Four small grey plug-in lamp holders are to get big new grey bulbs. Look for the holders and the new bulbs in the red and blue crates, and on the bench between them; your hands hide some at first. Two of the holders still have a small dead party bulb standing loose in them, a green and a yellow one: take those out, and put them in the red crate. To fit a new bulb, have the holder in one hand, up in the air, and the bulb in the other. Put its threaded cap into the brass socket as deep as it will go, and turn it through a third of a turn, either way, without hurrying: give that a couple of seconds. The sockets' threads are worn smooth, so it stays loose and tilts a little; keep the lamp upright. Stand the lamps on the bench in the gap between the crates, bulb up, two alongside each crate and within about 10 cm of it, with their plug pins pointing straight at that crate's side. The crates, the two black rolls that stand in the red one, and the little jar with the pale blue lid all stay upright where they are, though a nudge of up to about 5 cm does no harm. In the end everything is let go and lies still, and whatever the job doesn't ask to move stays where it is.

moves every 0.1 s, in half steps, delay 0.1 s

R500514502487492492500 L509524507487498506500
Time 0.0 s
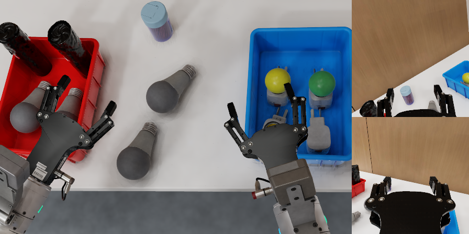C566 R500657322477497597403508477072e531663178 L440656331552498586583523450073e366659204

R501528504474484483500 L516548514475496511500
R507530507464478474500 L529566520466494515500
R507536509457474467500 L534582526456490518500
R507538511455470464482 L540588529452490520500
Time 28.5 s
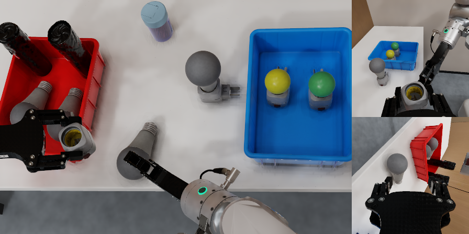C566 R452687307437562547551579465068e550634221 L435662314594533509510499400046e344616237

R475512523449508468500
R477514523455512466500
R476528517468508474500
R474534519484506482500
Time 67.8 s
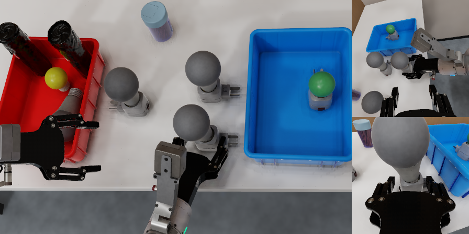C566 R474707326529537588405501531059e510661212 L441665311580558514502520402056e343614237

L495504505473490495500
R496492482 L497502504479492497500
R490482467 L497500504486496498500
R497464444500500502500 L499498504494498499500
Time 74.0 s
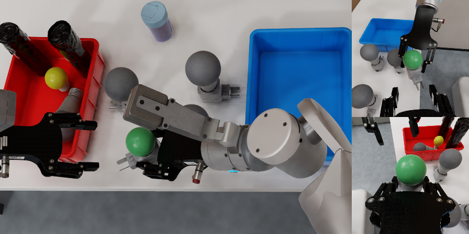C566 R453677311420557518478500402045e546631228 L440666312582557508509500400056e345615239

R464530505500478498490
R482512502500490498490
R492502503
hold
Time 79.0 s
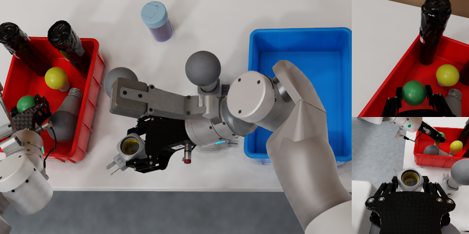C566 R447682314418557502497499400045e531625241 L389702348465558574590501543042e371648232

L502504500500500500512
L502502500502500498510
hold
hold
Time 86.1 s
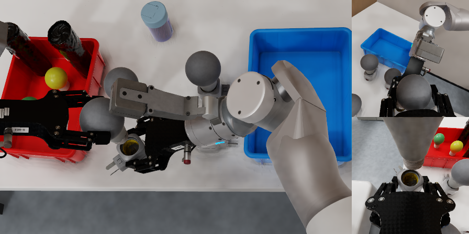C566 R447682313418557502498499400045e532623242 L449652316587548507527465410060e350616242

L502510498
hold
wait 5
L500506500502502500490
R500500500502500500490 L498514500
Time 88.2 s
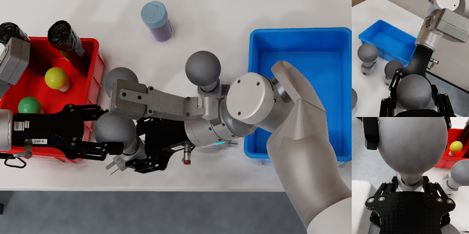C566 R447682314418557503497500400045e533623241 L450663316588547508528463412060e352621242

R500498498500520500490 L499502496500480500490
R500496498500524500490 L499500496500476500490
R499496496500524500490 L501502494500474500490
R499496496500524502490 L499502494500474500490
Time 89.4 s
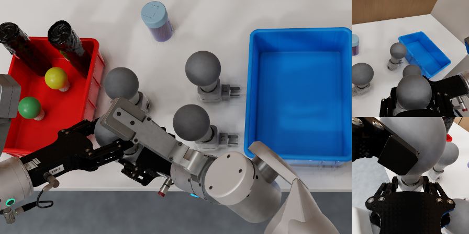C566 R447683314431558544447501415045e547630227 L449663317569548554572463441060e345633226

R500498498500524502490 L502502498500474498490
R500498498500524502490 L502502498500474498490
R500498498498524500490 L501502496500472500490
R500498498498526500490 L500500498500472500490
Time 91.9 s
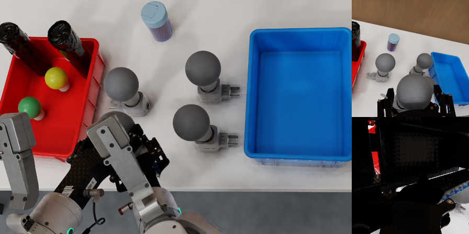C566 R447682315461557572412501452045e540644221 L449664317529548583592463489072e361649223

hold
L496498486
L495494474
L491492461
L490492453
R495510505500496500490 L465496462502502504500
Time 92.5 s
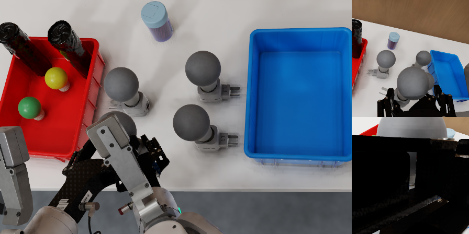C566 R447682315461557572412501452044e540644221 L448662311529548583592463489072e358649220

R487520510500492500490 L438498476503504508500
R476538519498484500490 L406500494508504517500
R465550525498478500490 L393502502511506525500
R466558533500476498490 L386504505512506527500
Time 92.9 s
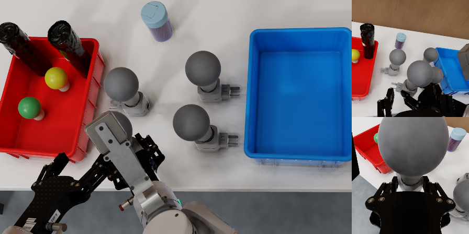C566 R443687317454557568417500444044e538643223 L435662307529546584594470484072e346643214

R460560533500476498490 L386502505512506527500
R469556528500482498490 L398504503511506525500e437432454
R477550521500484498490 L409504502509504521500e450438460
R489550511500490498490 L431506499504502516500
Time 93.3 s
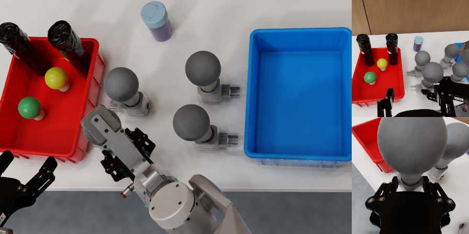C566 R436698323444557560427500432044e531642229 L414662308525544586597488478072e331629206

R497546506 L446502501506502513500
R498538500 L460500501505502509500
R498532496 L462502501503502510500
R500522498 L470500502503502508500
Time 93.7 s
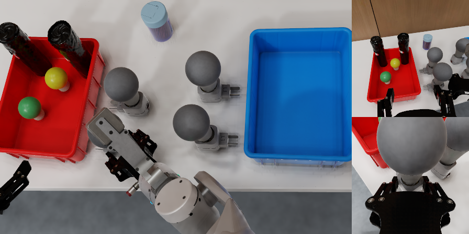C566 R435706324443557559429501430044e527643230 L404663308524542587597497475072e326621201

R500518498 L476500501
R500510498500500500517 L486500502
R498506496500500500517 L494500501
R499504496500500500515
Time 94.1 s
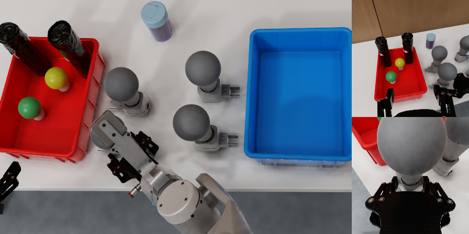C566 R435708324443557559429501430051e526643230 L401663309523542588597499475072e324617200

R499502496
R500502498
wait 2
R509492491
R516482484
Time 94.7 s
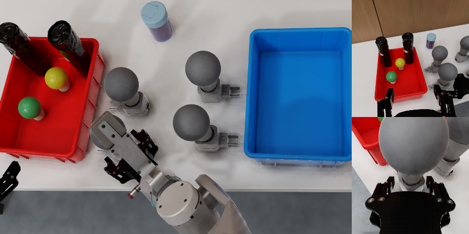C566 R435708324443557559429501430060e527643230 L401663309523542588597500475072e324617200

R528464470
R536450463
R542440450
R543434440
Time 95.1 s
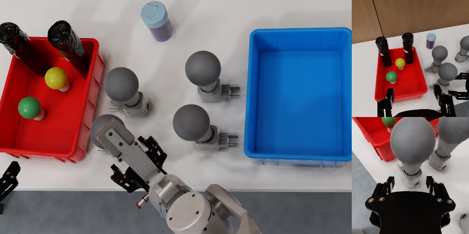C566 R441701317443558559429501430060e537642226 L401663309523542588597500475072e324617200

R535442445e559492456
R528450454e543496460
R515472474
R505490493
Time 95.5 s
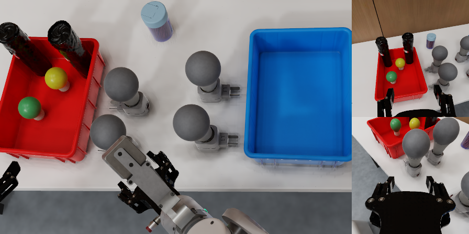C566 R447691307443557559429501430060e547640218 L401663309523542588597500475072e324617200

hold
hold
hold
hold
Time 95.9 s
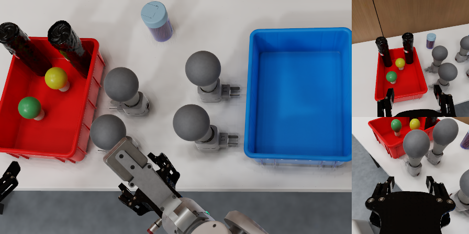C566 R448690307443557559429501430060e548640218 L401663309523542588597500475072e324617200

hold
hold
hold
hold
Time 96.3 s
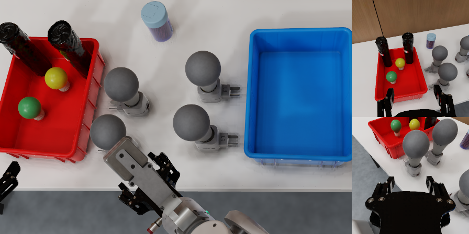C566 R448690307443557559429501430060e548640218 L401663309523542588597500475072e324617200

hold
hold
hold
hold
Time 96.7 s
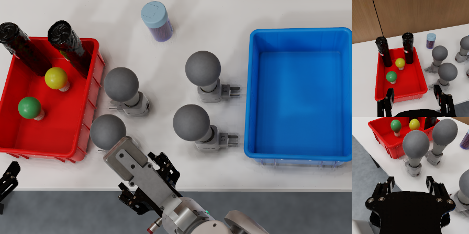C566 R448690307443557559429501430060e548640218 L401663309523542588597500475072e324617200

done
